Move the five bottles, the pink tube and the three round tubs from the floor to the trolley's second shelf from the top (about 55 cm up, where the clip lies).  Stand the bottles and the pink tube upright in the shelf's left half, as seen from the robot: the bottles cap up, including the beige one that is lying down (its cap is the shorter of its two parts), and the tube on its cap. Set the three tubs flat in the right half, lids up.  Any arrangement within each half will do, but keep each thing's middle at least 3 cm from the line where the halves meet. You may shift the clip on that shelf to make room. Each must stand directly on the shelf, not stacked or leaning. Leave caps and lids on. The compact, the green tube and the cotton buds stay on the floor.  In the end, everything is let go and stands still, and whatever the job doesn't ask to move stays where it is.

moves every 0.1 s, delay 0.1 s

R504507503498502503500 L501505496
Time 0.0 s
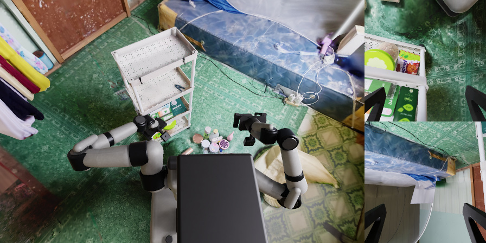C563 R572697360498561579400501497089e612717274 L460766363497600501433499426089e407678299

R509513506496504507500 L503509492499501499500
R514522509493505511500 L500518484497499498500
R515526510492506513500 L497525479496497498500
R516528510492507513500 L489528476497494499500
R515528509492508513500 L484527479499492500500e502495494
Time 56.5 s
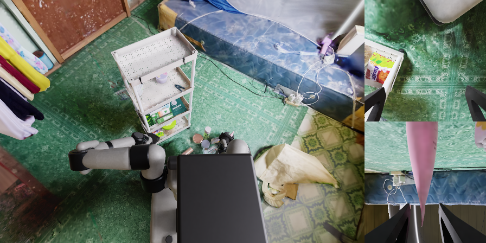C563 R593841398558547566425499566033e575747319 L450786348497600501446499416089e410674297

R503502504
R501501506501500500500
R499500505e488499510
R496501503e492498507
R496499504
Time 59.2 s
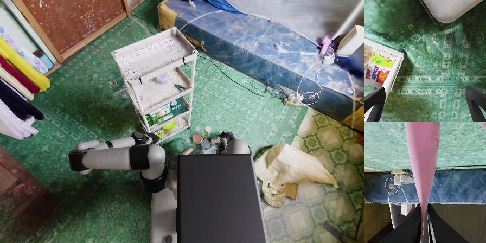C563 R594838399560547565426500568007e577744320 L450786348497600501446499416089e410674297

R500475507502494495494
R496467510504490493494
R493460512505488492494
R485454513504485493494
R479450515504482493494
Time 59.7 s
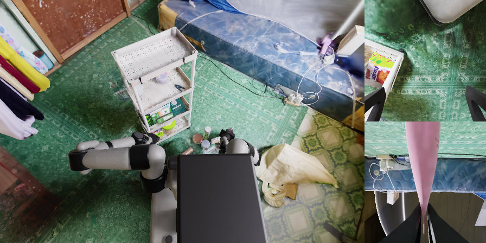C563 R589824401552539576417503555007e588735321 L450786348497600501446499416089e410674297

R474447516503481494494
R473448515502482495494
R470448513502482496494
R469448512503482497494e511455511
R467448509502482498494e508454510
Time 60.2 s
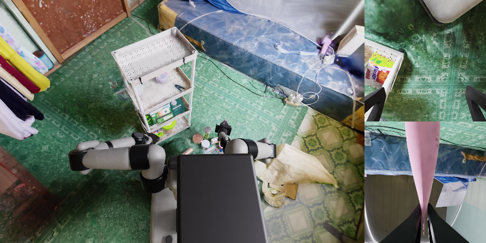C563 R572800405526534590403508525007e598716323 L450786348497600501446499416089e410674297

R465445510502482499494
R463444510502482500494
R463449505501482500494
R463452500501482501494
R463450500501483501494
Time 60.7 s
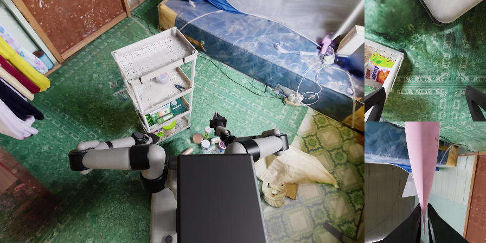C563 R552775406496533594401508493007e602695325 L450786348497600501446499416089e410674297

R464449498501484501494e499459497
R464448496501485501494e497460496
R464446496502486501494
R463445495503486502494
R467450490501487501494
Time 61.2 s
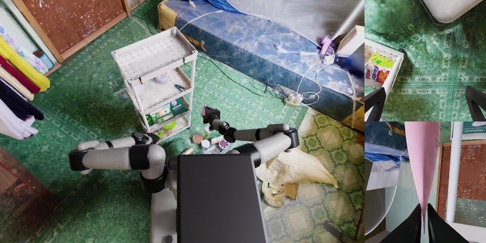C563 R533750403470531590406505466007e602677322 L450786348497600501446499416089e410674297

R468451488501488501494
R467449487502488502494
R468450486501488502494
R467449486502489502494
R466448485502490503494
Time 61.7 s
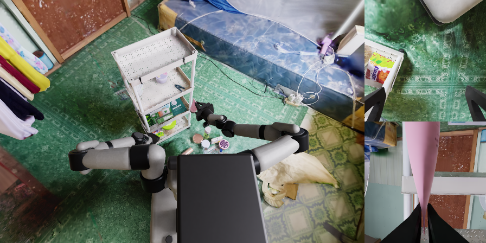C563 R516727395450529582415503447007e603664316 L450786348497600501446499416089e410674297

R466450482502490503494
R466450481502491502494
R466452482502491502494
R465453482503491503494
R471462484502493502494
